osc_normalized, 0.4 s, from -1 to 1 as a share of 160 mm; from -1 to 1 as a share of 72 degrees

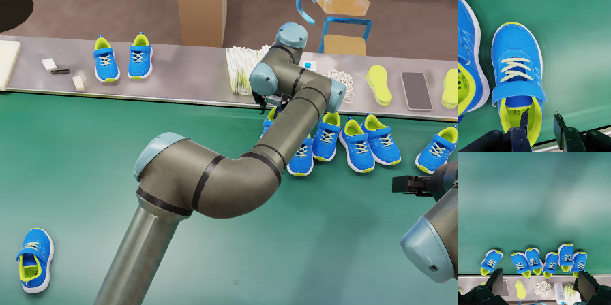R 370 -268 432, 46 2 -89, -1 100 2, 88. L 824 10 72, 2 12 -99, 18 98 12, 33. Camera -109 51 1213, 56 5 -83, 9 -100 0

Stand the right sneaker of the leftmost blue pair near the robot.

[0.000, 0.000, 0.000, 0.000, 0.000, 0.000, -1.00, -0.002, 0.000, -0.042, 0.000, 0.000, 0.000, 0.25]
